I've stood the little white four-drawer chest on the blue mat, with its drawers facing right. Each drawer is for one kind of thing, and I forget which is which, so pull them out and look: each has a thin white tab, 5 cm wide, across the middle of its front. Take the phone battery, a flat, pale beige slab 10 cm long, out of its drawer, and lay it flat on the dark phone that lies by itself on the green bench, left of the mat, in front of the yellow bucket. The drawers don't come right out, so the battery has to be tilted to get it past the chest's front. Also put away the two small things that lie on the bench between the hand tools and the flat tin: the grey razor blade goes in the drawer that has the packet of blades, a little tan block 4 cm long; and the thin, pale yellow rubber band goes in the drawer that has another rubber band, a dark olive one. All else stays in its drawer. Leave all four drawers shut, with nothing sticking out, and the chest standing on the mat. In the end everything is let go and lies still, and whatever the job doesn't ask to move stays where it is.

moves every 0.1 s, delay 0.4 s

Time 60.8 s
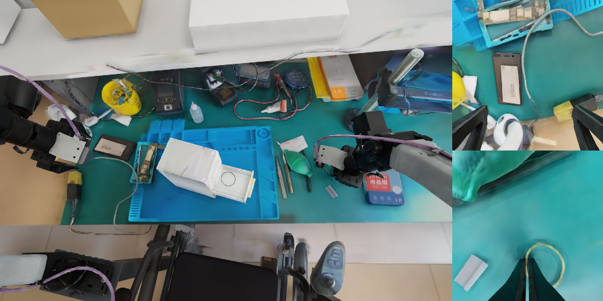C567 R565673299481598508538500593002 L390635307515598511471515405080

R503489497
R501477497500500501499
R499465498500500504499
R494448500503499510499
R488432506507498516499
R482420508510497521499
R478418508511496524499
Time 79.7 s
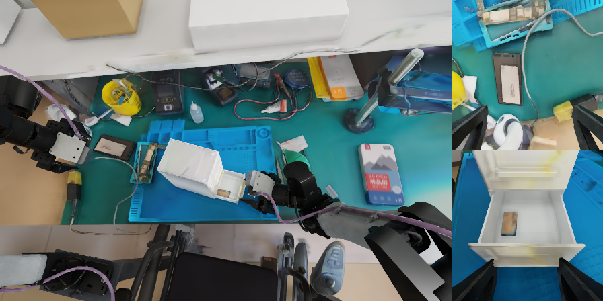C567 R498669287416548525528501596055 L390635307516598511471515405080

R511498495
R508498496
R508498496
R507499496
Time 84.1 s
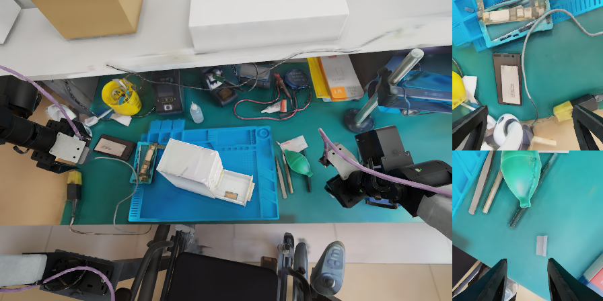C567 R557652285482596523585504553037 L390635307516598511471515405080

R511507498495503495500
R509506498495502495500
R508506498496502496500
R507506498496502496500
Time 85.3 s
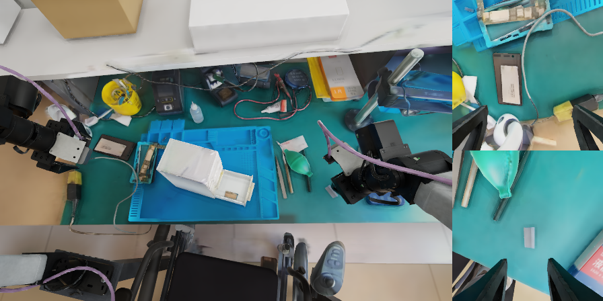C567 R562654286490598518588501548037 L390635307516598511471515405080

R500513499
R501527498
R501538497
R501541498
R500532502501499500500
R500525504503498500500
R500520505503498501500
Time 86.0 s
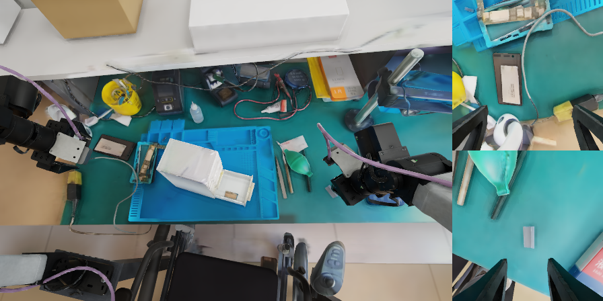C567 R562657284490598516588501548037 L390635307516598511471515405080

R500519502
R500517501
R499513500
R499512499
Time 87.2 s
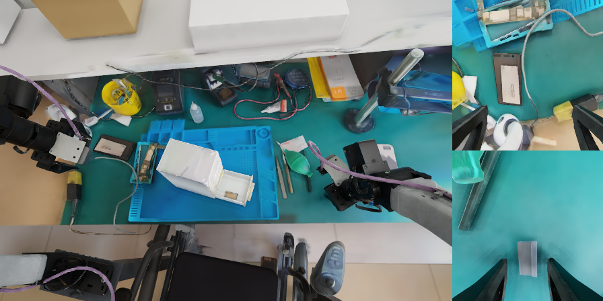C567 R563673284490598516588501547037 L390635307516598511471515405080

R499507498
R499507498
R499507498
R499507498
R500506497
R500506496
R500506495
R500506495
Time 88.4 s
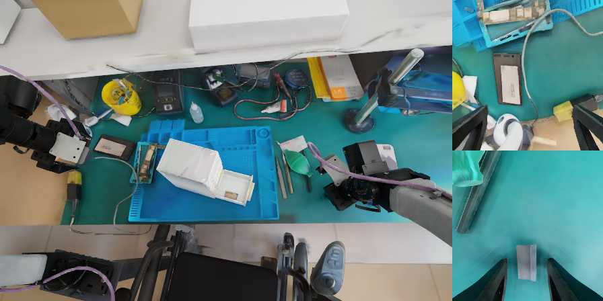C567 R563673285490598518588500548037 L390635307516598511471515405080

R502506493497500499494
R502506493497500499494
R501506493498500499494
R501498493
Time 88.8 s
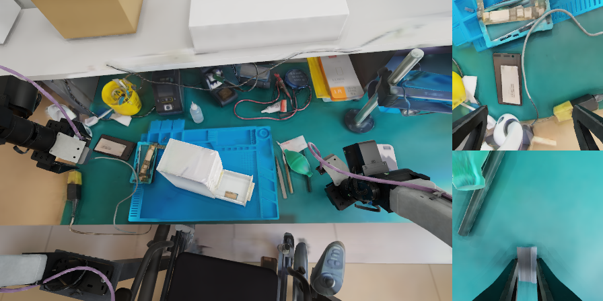C567 R563673285489598519587500549016 L390635307516598511471515405080

R501490493
R500478494499498501490
R498466496500496502490
R493449499504491505490
R488435506508487509490
R484427510511484512490
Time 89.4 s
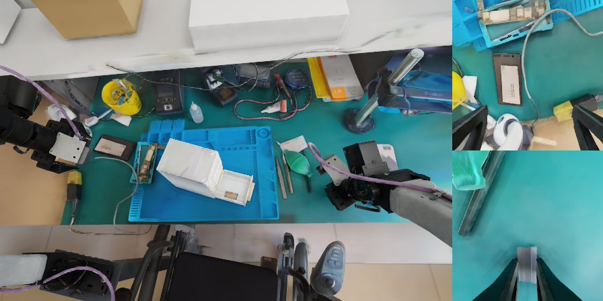C567 R563673285489598519587500549016 L390635307516598511471515405080

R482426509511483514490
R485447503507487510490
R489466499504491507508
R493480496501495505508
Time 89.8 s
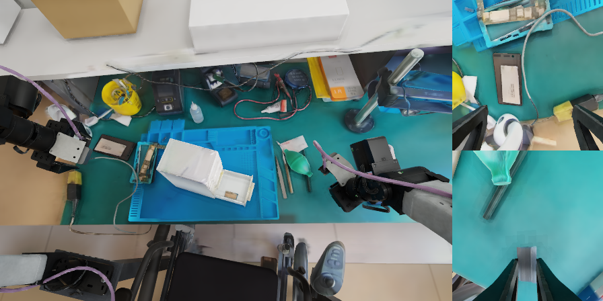C567 R562666284487597518584501554016 L390635307516598511471515405080

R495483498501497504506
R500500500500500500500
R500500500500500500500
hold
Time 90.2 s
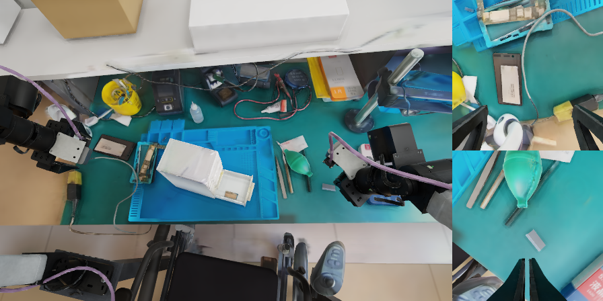C567 R559652286476594523577504564005 L390635307516598511471515405080

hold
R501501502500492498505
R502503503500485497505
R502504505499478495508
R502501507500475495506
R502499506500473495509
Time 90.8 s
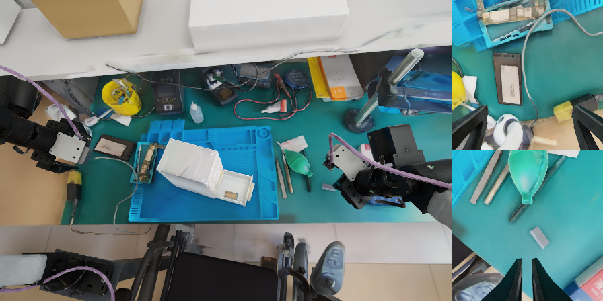C567 R559652285475595521575505566010 L390635307516598511471515405080

R502500504499472495506
R503501503498472495509
R503502502498471495506
R503502501498471495509
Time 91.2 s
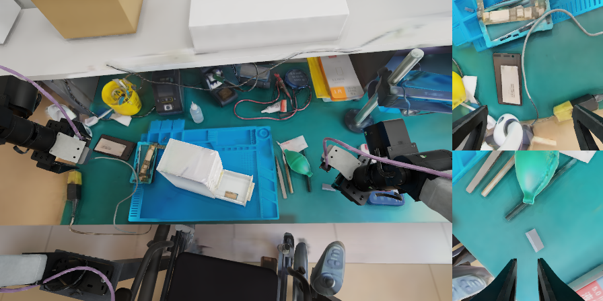C567 R559654287476596516562502579020 L390635307516598511471515405080

R504501500498471494506
R504500499498480495500
R504499497498488496500
R503498495498494498500
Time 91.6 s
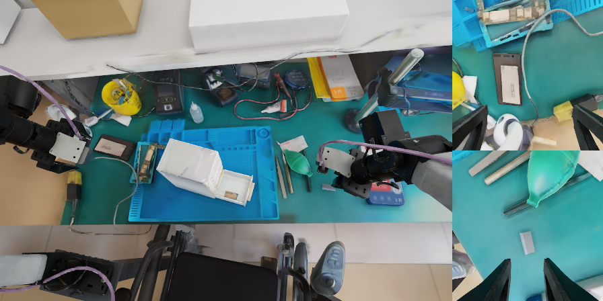C567 R560656289477597509538500592031 L390635307516598511471515405080

R502497496498497498500
R501497497
R501497498
R501498499
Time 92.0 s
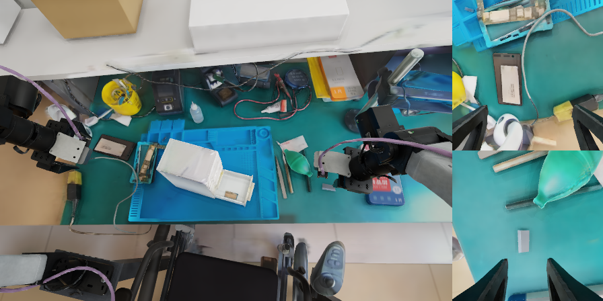C567 R560657290479598505520499598035 L390635307516598511471515405080

hold
hold
hold
hold
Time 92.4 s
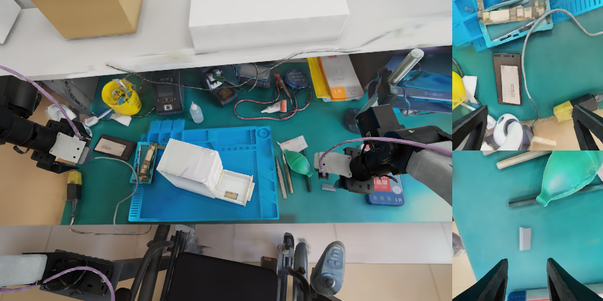C567 R561656289480598504518500598035 L390635307516598511471515405080

hold
hold
R500514500
R500526499501500501500
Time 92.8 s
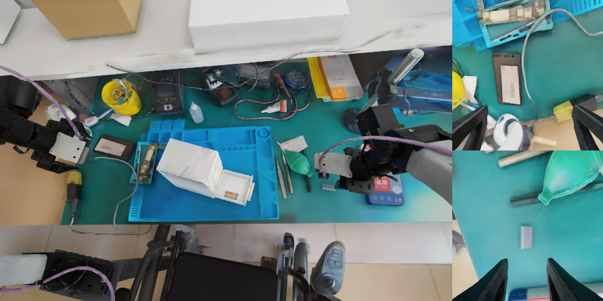C567 R561656289481598503518501598035 L390635307516598511471515405080

R500531498
R499533497
R498528500
R498524502503499501500
R499521501
R499515501
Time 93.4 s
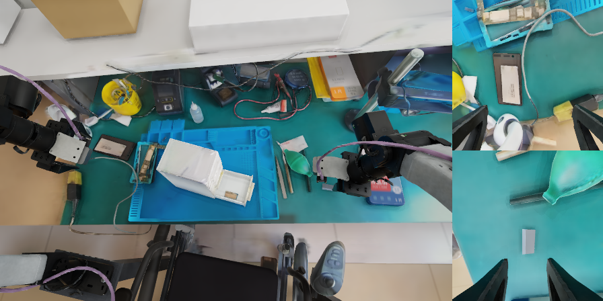C567 R561662288481598502518502598035 L390635307516598511471515405080

R499513500
R499513499
R499514497
R499516495
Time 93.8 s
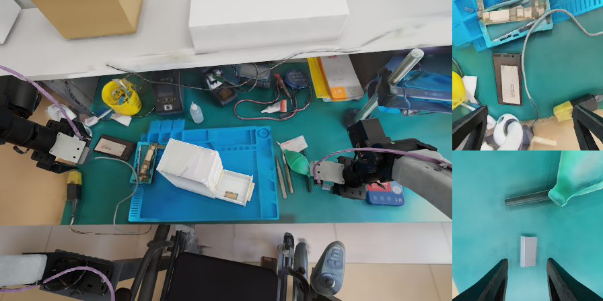C567 R561669288481598503518501598035 L390635307516598511471515405080

R499515495
R499513496
R499509497
R499507497
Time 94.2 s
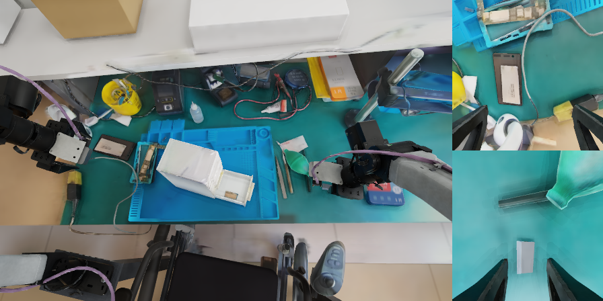C567 R561671289481598504518500598035 L390635307516598511471515405080

R500506496
R500506495
R500506495
R499505495
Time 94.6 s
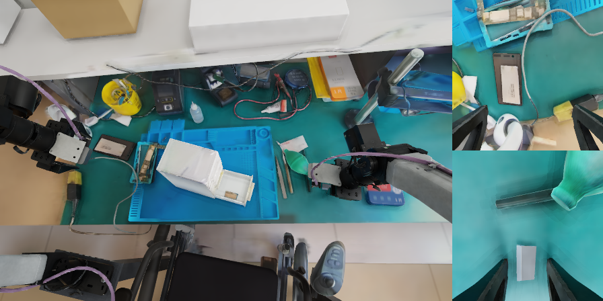C567 R561673289481598504518500598035 L390635307516598511471515405080

R499505495
R500505495
R500505495
R500505495
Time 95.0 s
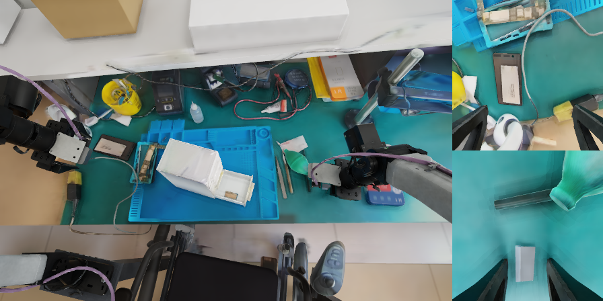C567 R561673289481598504518499598035 L390635307516598511471515405080

R499505495
R500505495
R500505495
R500505495499500501474
R500505495499500501474
R500505496499500500486
R500504498500500500494
R500505498500500500494
R501504498500500500494
R500496498
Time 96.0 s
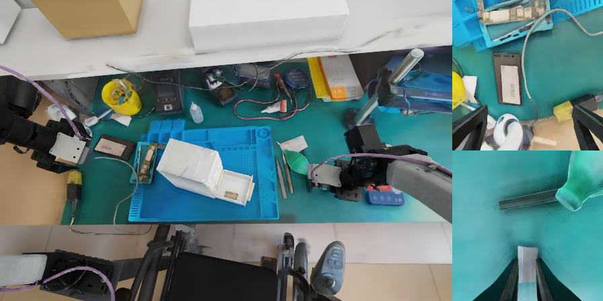C567 R561673288480598504518500598016 L390635307516598511471515405080

R500488498
R498476499500501503490
R497464500500501506490
R492447502503502512490
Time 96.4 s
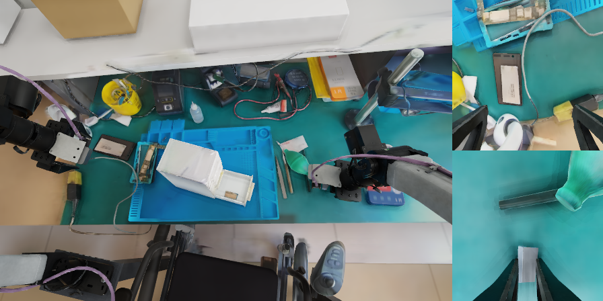C567 R561673288480598504518499598016 L390635307516598511471515405080

R487433508506503518490
R483425510508504522490
R481423508507504524490
R483443504504503518490
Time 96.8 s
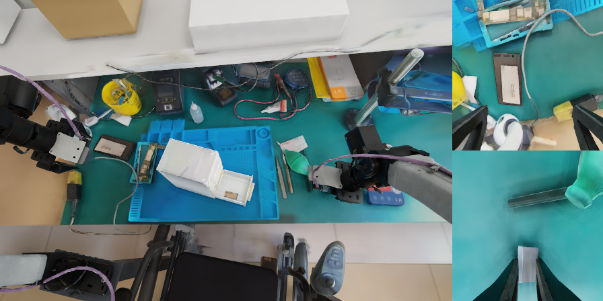C567 R561672286479598502518502598016 L390635307516598511471515405080

R487461501502502513490
R491476499501501508490
R494481500501501506490
R495481501501501504490
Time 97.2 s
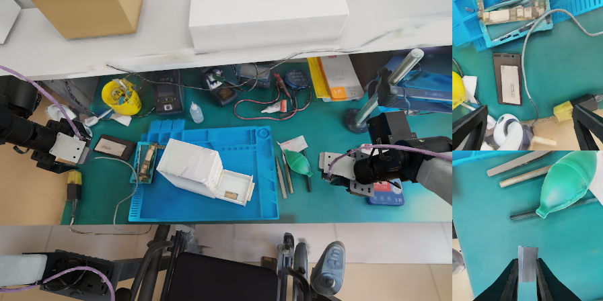C567 R558655290463592510521498598016 L390635307516598511471515405080

R496481501501501504490
R497482503502501503490
R498486503503501502490
R499492502
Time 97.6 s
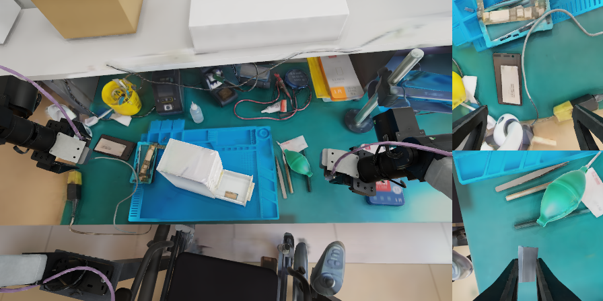C567 R556651289458590509521500598016 L390635307516598511471515405080

R500498501
hold
R501502501
R501502501
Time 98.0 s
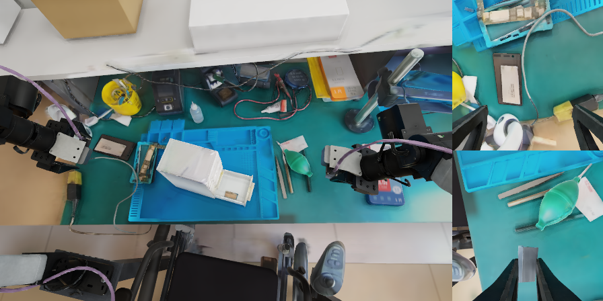C567 R555647289455589511522499597016 L390635307516598511471515405080

R501502501
R500502501
R500502501
R500502501
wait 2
R485502500501501503490
R470502499501501506490
R458503497502502509490
R463503494501501508490
R463500495501502509490
R461496498503503510490
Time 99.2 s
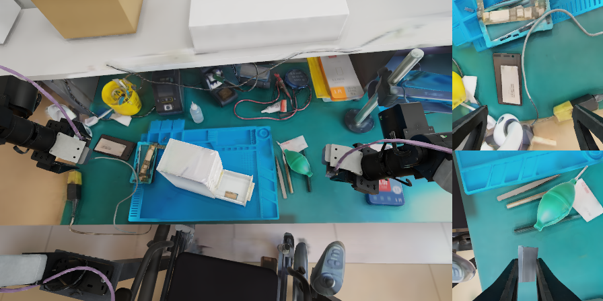C567 R554646290455588512524499597016 L390635307516598511471515405080

R455496497504503511490
R463496496503502509490
R463495498503502510490
R461495500504503510490
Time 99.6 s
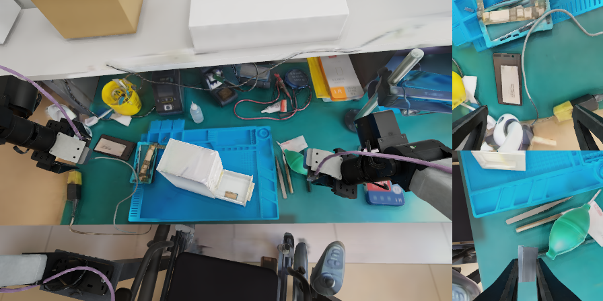C567 R543649288449585512524501597016 L390635307516598511471515405080

R455496498504503511490
R463496497503502509490
R462495499504502510490
R461495501504503511490
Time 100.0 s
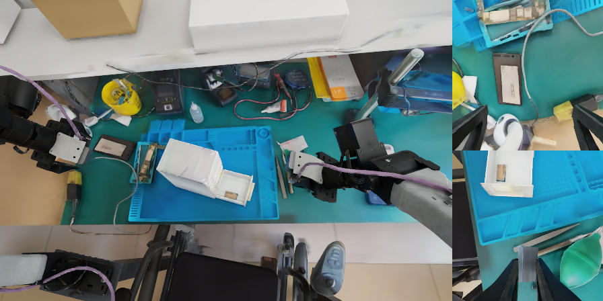C567 R531649287443581514525501597016 L390635307516598511471515405080

R456498500504503511490
R450502501503502510490
R450506505502502508490
R460510508501503506490
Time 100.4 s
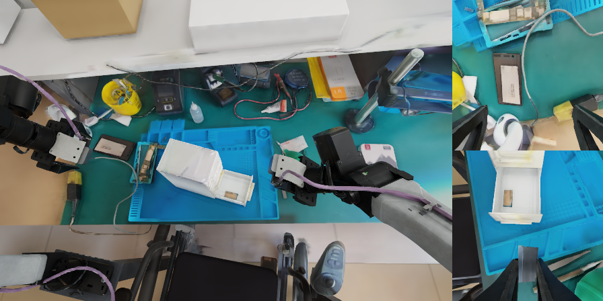C567 R519649286437576517527501596016 L390635307516598511471515405080

R462509515502503504490
R460505521504503503490
R465503521505503502490
R478503514504503501490
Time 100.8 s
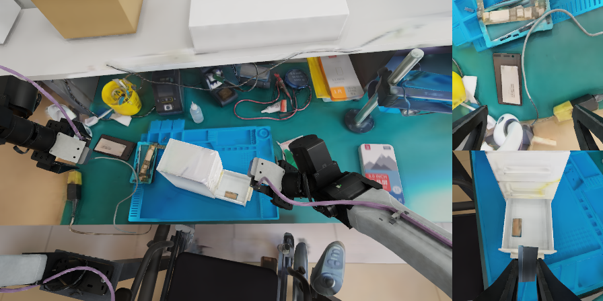C567 R505649284431570517526503596016 L390635307516598511471515405080

R491502508503503500490
R496512508503503500490
R496524508504502500490
R496535507503502500490
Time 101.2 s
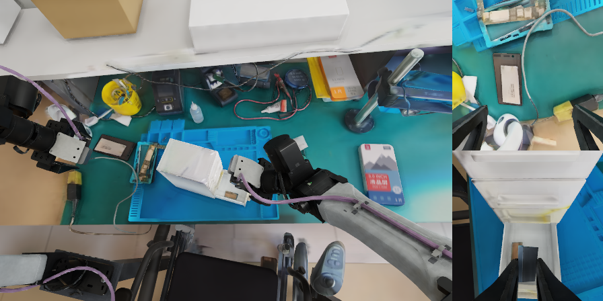C567 R494652288429568517527504596016 L390635307516598511471515405080

R497542504503502499490
R499532502
R498518502503501499490
R497506503504501500490
